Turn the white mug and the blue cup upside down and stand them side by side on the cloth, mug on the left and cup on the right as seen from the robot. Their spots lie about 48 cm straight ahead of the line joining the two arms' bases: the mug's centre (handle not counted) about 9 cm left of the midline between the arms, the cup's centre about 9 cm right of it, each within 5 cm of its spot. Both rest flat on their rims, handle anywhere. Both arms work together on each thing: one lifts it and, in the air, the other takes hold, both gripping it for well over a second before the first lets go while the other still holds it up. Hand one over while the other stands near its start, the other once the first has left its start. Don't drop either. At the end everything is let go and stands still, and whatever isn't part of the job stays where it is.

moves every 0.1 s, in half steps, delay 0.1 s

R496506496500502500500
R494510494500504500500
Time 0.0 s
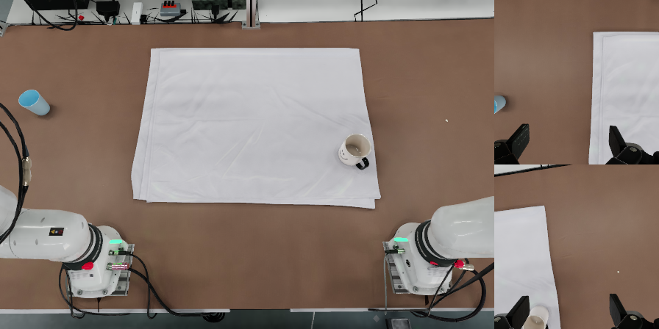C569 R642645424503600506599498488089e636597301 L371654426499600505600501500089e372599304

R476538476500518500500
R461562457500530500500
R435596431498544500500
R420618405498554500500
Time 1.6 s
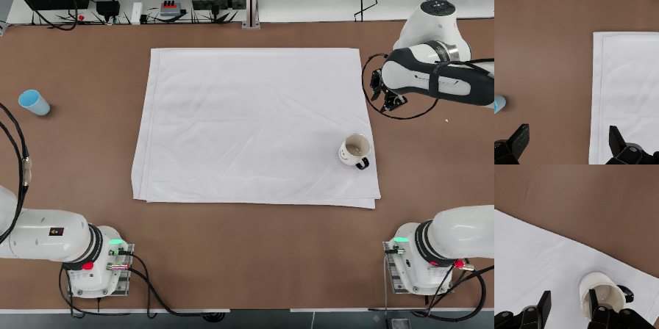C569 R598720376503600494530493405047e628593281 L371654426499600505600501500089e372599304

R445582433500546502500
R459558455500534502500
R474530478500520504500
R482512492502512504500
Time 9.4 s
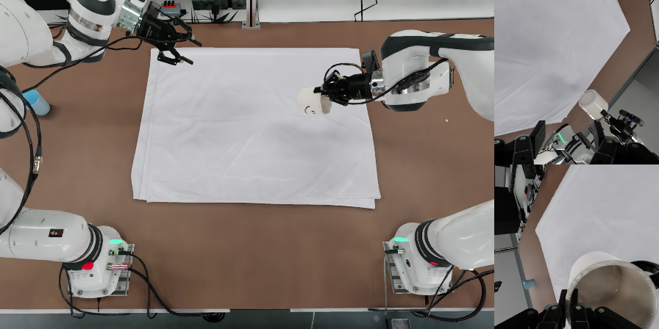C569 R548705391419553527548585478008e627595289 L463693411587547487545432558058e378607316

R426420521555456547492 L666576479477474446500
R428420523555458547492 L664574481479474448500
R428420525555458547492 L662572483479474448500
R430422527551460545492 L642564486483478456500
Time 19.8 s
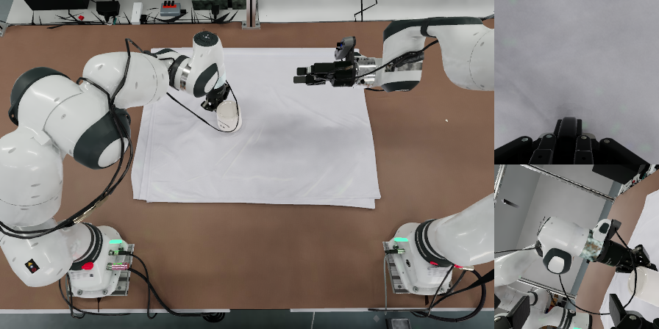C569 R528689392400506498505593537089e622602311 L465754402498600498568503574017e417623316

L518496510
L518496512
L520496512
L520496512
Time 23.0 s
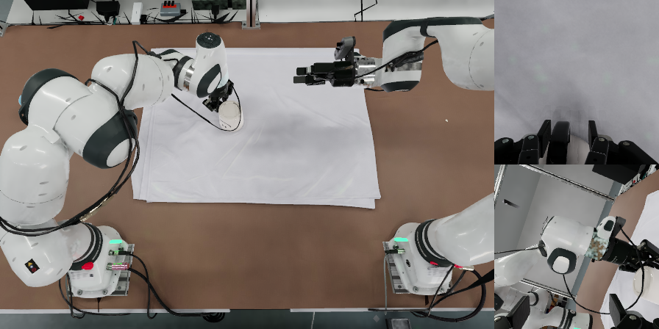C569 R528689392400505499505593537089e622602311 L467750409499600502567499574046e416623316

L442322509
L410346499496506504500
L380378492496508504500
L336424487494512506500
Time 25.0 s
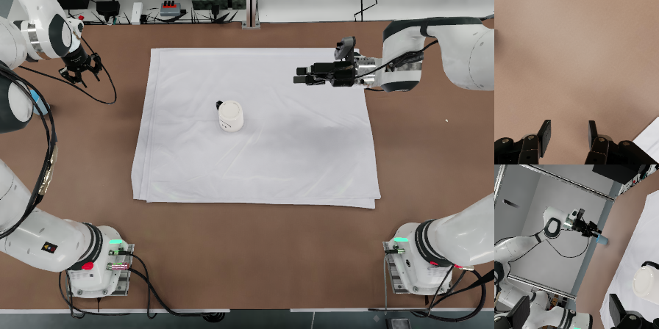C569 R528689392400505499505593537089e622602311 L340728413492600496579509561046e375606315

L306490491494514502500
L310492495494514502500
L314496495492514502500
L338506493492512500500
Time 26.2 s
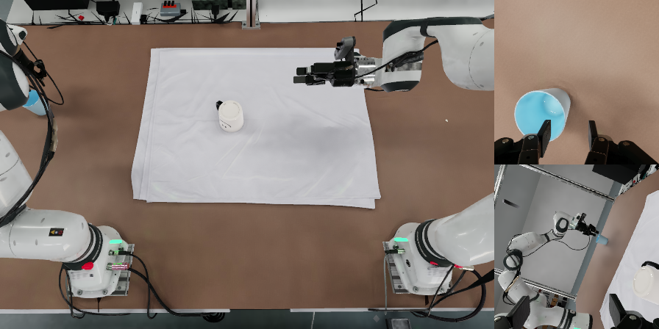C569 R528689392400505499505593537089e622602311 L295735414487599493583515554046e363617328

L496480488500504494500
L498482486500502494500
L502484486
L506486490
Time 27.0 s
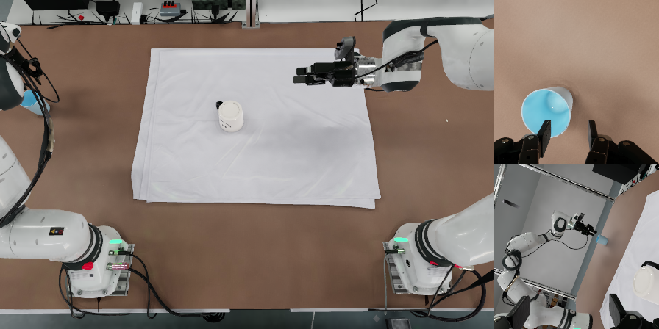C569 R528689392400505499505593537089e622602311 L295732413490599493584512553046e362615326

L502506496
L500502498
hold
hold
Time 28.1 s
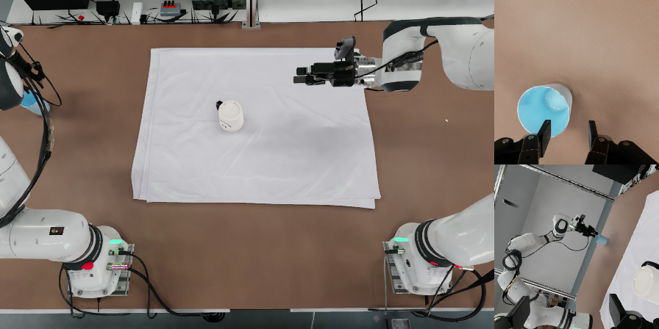C569 R528689392400505499505593537089e622602311 L295737411491599494583511554046e361616327

L480580502
L484562506
L486536508
L490518512
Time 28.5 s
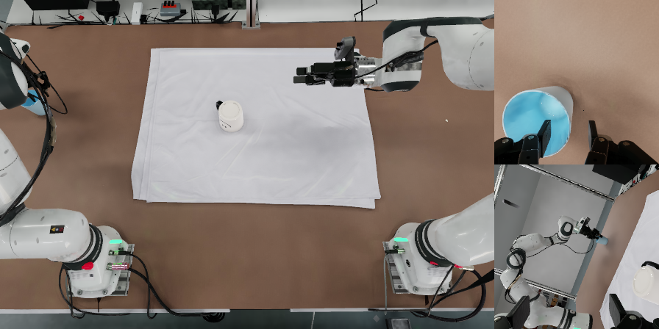C569 R528689392400505499505593537089e622602311 L293747409490599493583512554046e360619330

L490508512
L490506512
L490506512500502502460
L490506512500502502460
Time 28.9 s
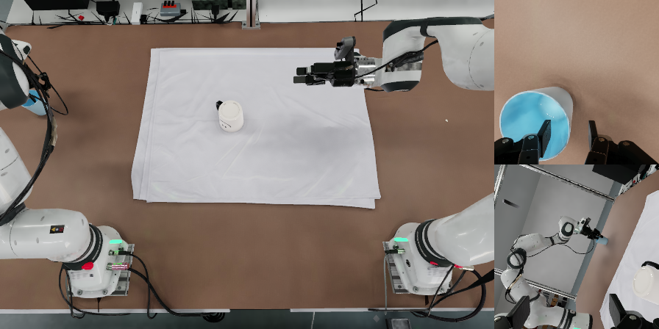C569 R528689392400505499505593537089e622602311 L293747410490599493583512554037e360620331

L490508512500502502460
L492508510498502502472
L494508508498502502489
L496508504498500502495
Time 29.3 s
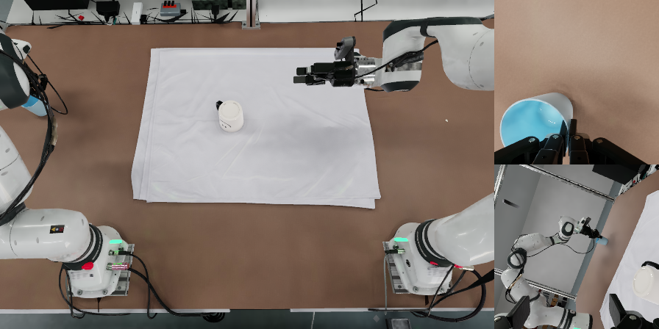C569 R528689392400505499505593537089e622602311 L293747411490599494584512553005e360621331

L498508500498500500495
L500506496498500500495
L500506494
L500506494
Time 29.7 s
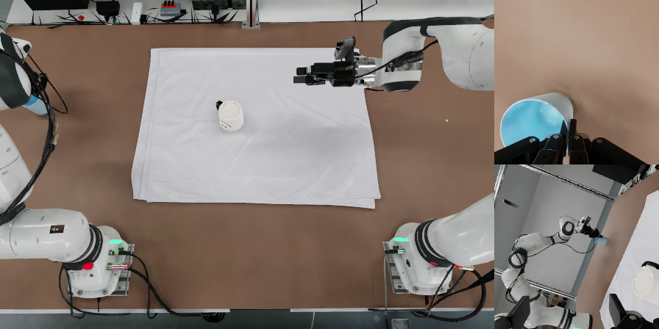C569 R528689392400505499505593537089e622602311 L292747412489599494584512553005e360621331

L500506494
L500506494
L500506494
L500506494
L500506494
L500506494
L500506494
L500506494
L500506494
L500506494
L500500494
L500496494
L504468494
L506440494
L532400493
L558366487
L606356480498500498495
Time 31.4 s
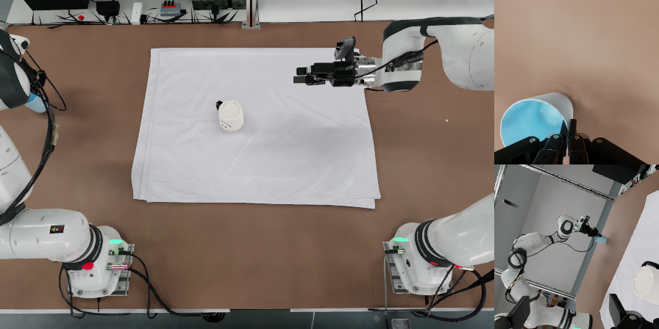C569 R528689392400505499505593537089e622602311 L294740413490599494585512552005e361618329

L645362470498498496495
L673394461498496484495
L685422451498496474495
L683444449499496464495
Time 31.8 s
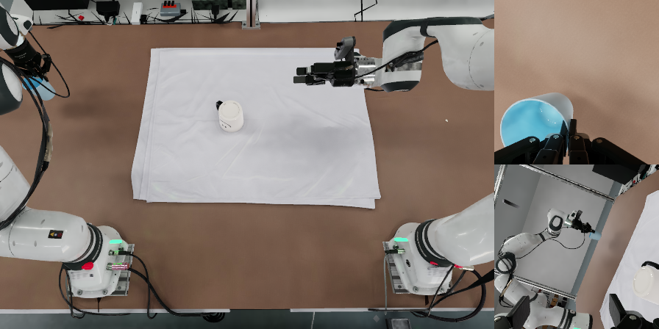C569 R528689392400505499505593537089e622602311 L320723414499600494586504551005e367609319

L685454453501494456495
L683454457501494454495
L683452459501496452495
L685450459501498450495
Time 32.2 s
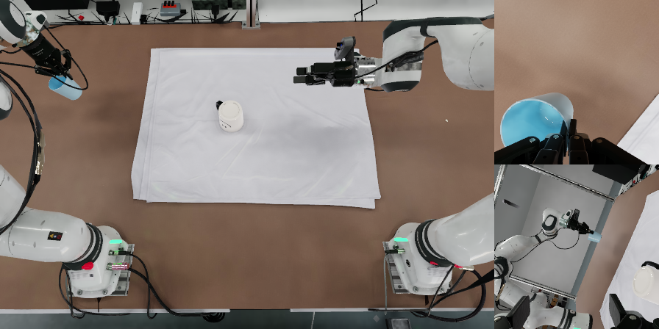C569 R528689392400505499505593537089e622602311 L347718412524597494583483553005e368604313

L685448459501500450495
L681448459501500450495
L681448457501500452495
R494502502498500500500 L679448457501500452495
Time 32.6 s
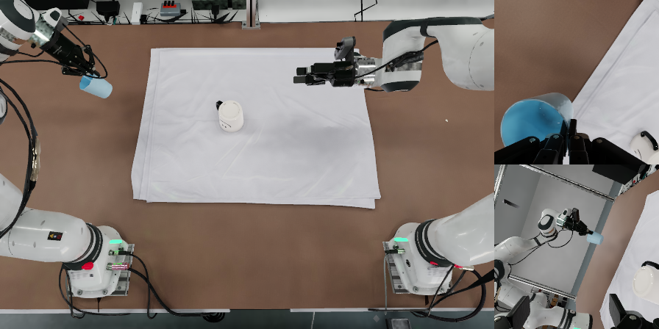C569 R528689392400505499505593537089e622602311 L371714411546589495576464553005e369602310

R486504504496500500500 L679448457501500452495
R466508507490498500500 L677450455501502452495
R448514513482500502500 L677450455501502452495
R428518521476500504500 L675450455501502452495
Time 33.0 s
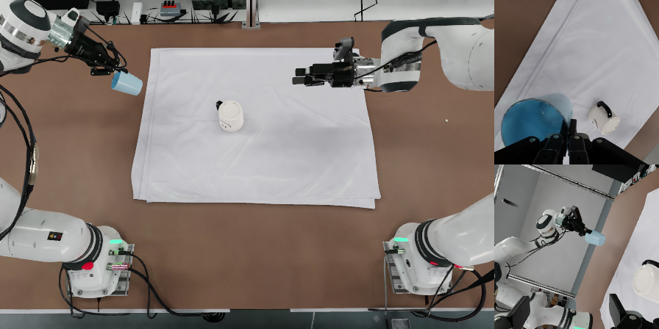C569 R525689391400505498504594534089e621603312 L402707410570571497562442552005e372601308

R414524529472500504500 L675450455501500452495
R405528532470498504500 L673450453501500452495
R401532534470498504500 L673452453501502452495
R401532534470498504500 L671454455501502454495
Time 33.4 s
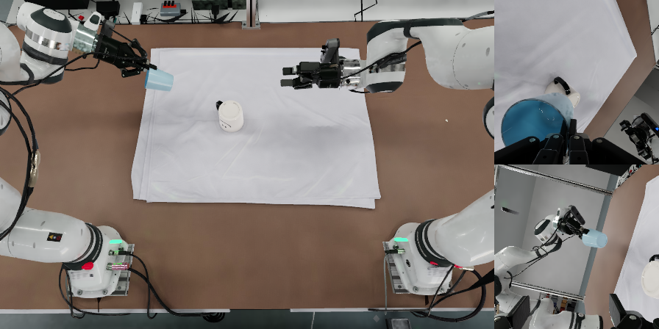C569 R515692393400504497503597523089e618606316 L425701408585553498546428551005e374602308

R403532534468498503500 L671458457499502454495
R405530534470500504500 L671462461499502454495
R407528534470500504500 L669466463499504454495
R419524531474500504500 L653472465499504458495
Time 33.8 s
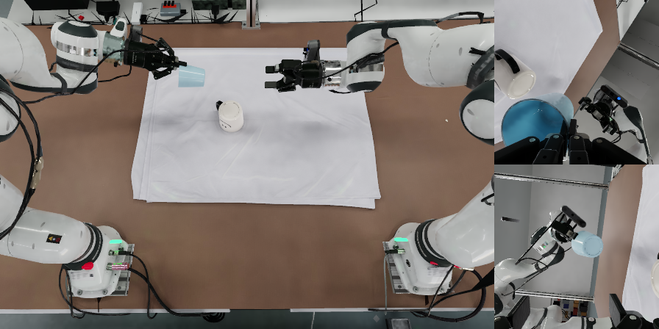C569 R503695396400502496501600509089e613611322 L452695406596529499526417550005e378603311

R434520527478500504500 L639474466499504462495
R454516523486500502500 L598478474498504472495
R468512519490500502500 L566482479498504482495
R478508518494500500500 L534486485498504492495
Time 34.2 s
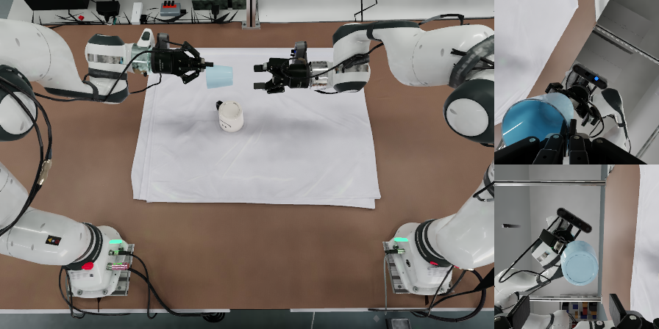C569 R496697397400500496500600502089e610615325 L470693404599513499511414550005e382606315

R482506514 L516486486498504496495
R484506512 L508488484
R484508510 L508488480
R484508510 L508490480
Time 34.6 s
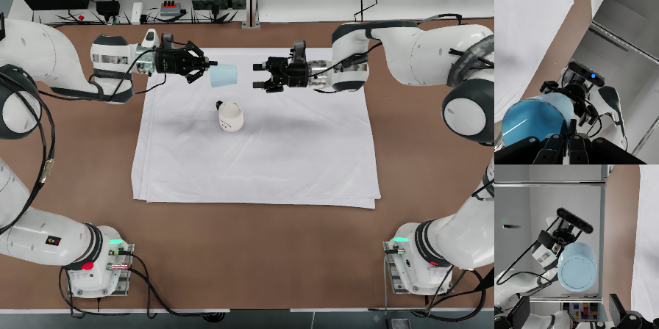C569 R496697398400500496500600502089e609616326 L471692404599511499510414549005e382607316

R486508510 L506492480
R490506508 L506494482
R496506506 L504496484
R500502504 L502498486
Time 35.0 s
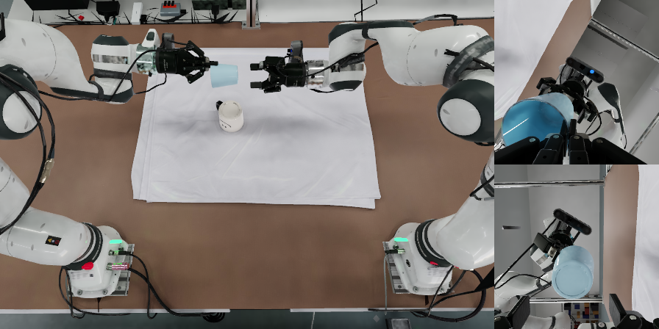C569 R494698399400500495500600500089e608617326 L472691403599510498510414549005e382607316

L500498488
R504496500 L498498490
R502496498 L496496492
R502496496 L496496494
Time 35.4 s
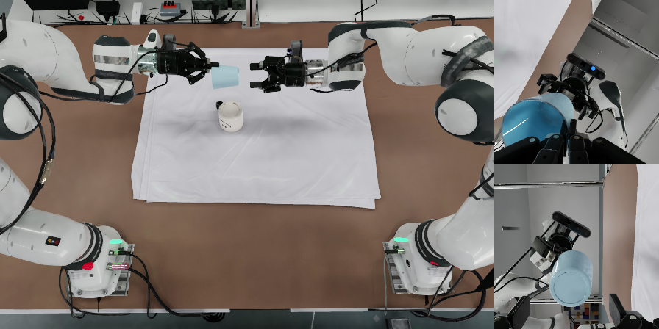C569 R494698400400501496501600500089e608617327 L472692402599510497510414550005e383607315

R502496496 L496494496
R502496496 L496496498
R502496496
R502496496 L498502502
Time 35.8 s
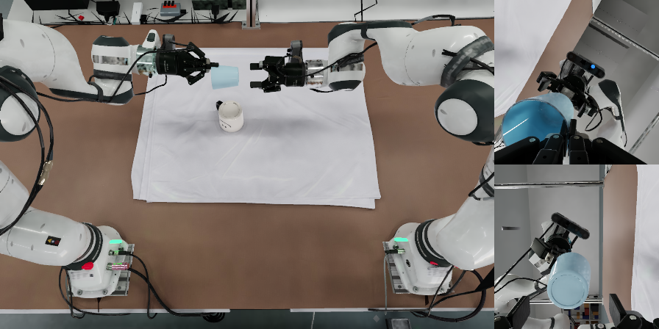C569 R494698400400501496501600500089e608617327 L472690401599510497510414550005e382606314

R502496496 L498504502
R502496496 L498506504
R502496496 L498506504
R502496496 L500504502
R502496496 L500504502
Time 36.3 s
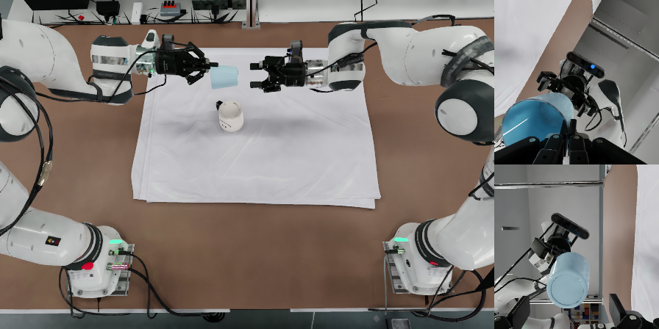C569 R494698399400501496501600500089e608617327 L472690402599510498510414550005e382606314

R502498496 L502504502
R502498496 L502504502
R502500496 L502504500
R502502496
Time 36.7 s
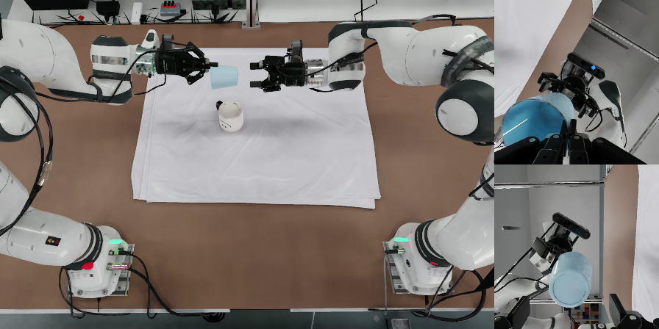C569 R494698399400500496500600500089e608617326 L472691402599511498510414550005e382606314

hold
hold
hold
hold
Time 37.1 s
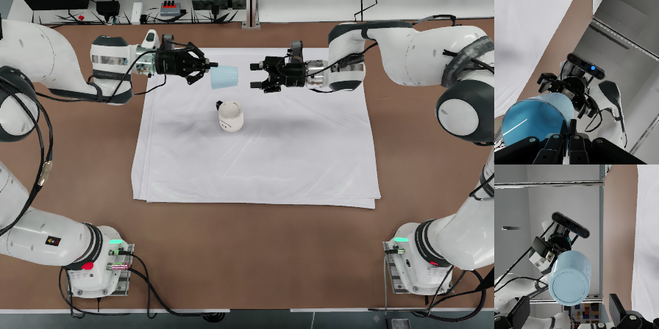C569 R494698399400500496500600500089e608617326 L472691402599511498511414550005e382606314

hold
R494498500
R490498500500502500500
R464498497500504500500
R438500495500506500500
R418504497500506498500
R406506500502504496500
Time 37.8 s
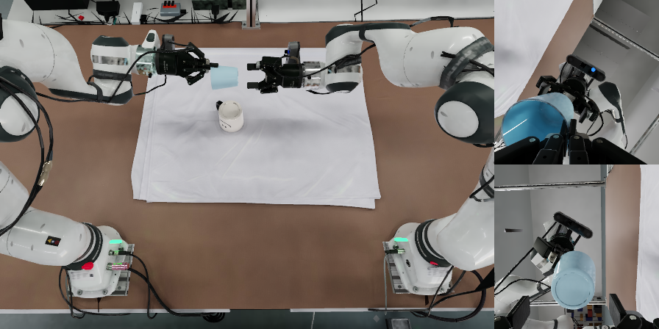C569 R487696396400500498500600498089e606617325 L472691402599511498511414551005e382606314

R422508509
R442512519
R466518525
R480520528
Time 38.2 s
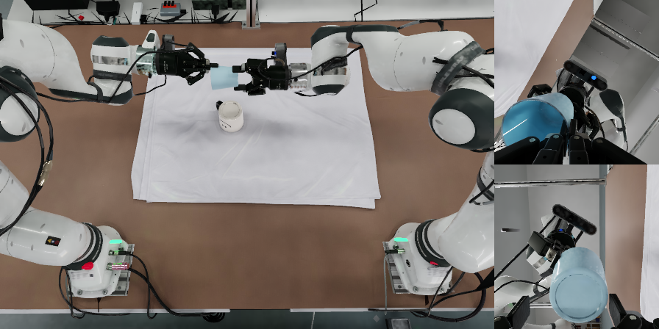C569 R480695395400501497501600500089e603618324 L472691402599511498511414551005e382606314

R486520528
R488518526
R488516524
R488512520
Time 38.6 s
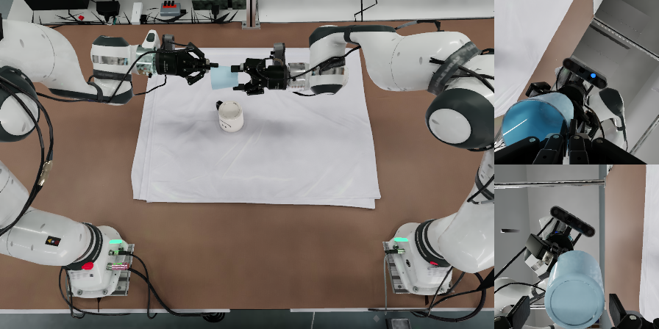C569 R479697397400501498501600500089e602619326 L472691402599511498511414550005e382606314

R490510512500502500460
R494504506500500500460
R500500502500500500460
R504496500500500500460
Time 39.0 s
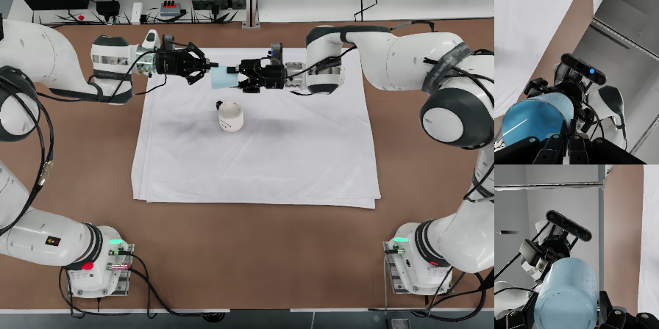C569 R478698398400501499501600500066e601621327 L472691402599511498511414550005e382606315

R504496498500500500460
R504496498500500500460
R504496498500500500460
R504498498
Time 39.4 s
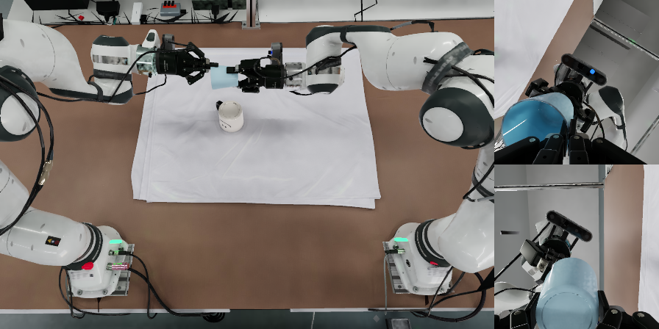C569 R478698398400501499501600499066e602621327 L472691402599511498511414550005e382606315

R504498498
R504498498
R504498498
R504498498
R504498498
R504498498
R504498498
R504498498
R504498498
R504498498
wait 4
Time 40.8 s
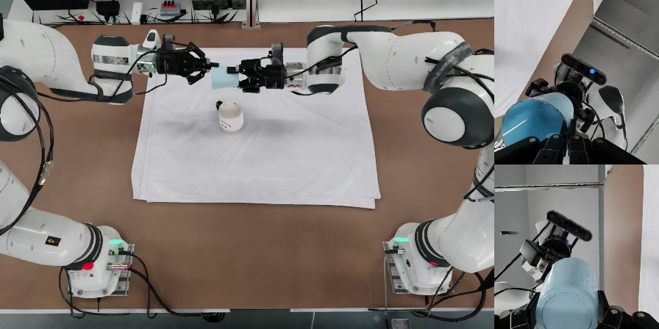C569 R478698398400501499501600499065e602621327 L472691402599511497511414550005e382606315

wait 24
L498500502500500500540
L498500502500500500540
R506500500 L498500502500500500540
R506500496 L500498504502500500540
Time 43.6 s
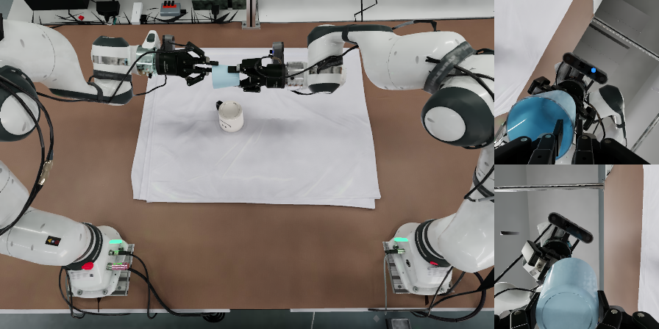C569 R480697400400501500501600500065e603620327 L471692401599510498510415551039e382606315

R522502486 L502494504502500500540
R538504481 L500492504502500500540
R560514477500496492490 L480488502502500502531
R574520475500496484490 L460484501502500502518
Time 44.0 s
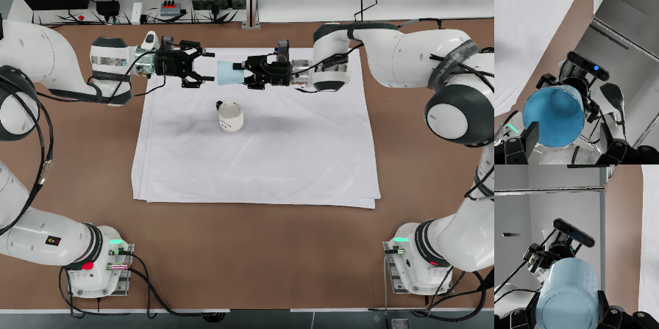C569 R487698402400502500502600500065e605618326 L470691402599510498510415551087e381606315

R576542471501496460490 L432478499502502502505
R571558467499498440490 L412474493
R563578465497500416490 L400472488
R555586465500500402490 L398470486
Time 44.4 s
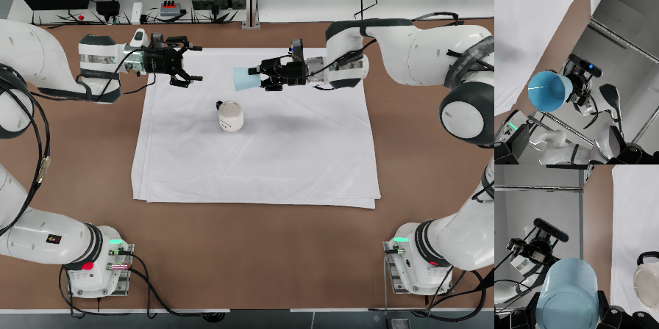C569 R499707401403526498526597501065e608614322 L459689403600509498509414551089e378605313

R551592465500502396490 L412472485
R547594467502502396490 L426476485
R544596471504502402490 L454482485
R528574478503504430490 L478490488
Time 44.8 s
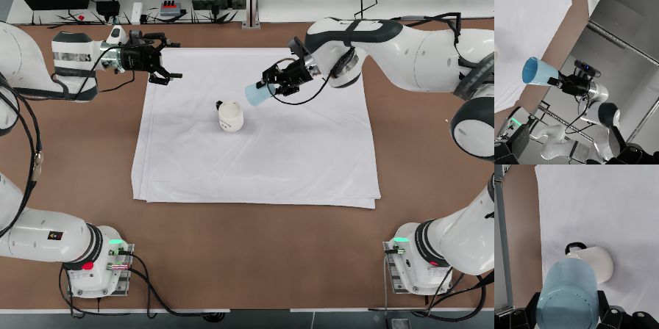C569 R510722397436577497577564501065e605610314 L445685402600509499508414550089e374603311

R530576484505504432490 L492494488
R522558492505502450490 L500498488
R530572496505502438490 L500498490
R532586495505500426490 L500498490
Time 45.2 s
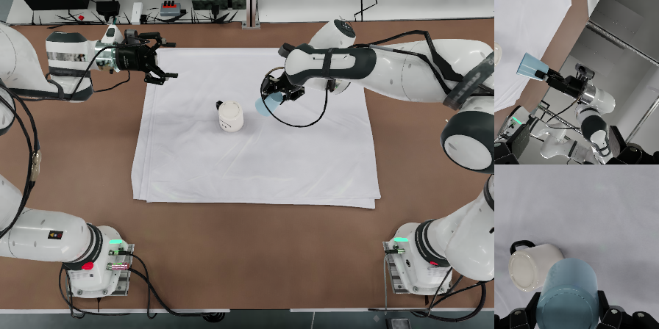C569 R519732395465594498594535501065e598611311 L444685402600509499509414550089e374603310

R530594494503502426490 L500496492
R518594498503500434490 L500496492
R502576504505498456490 L500496492
R494558508504498474490 L500496494
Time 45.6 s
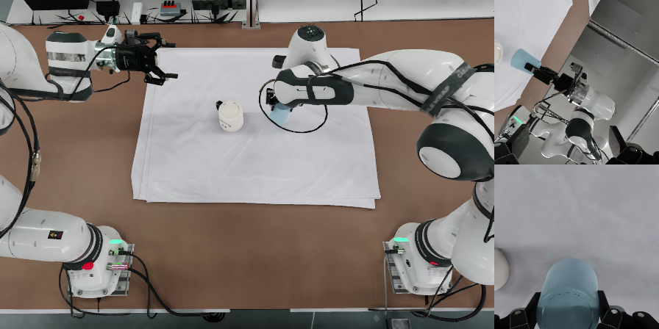C569 R526743393494600497600506500065e592615310 L444685401599510498510414551089e374603310

R486536510504498486490 L502498496
R482518506504498494490 L502500500
R476508502
R472506498 L502506502
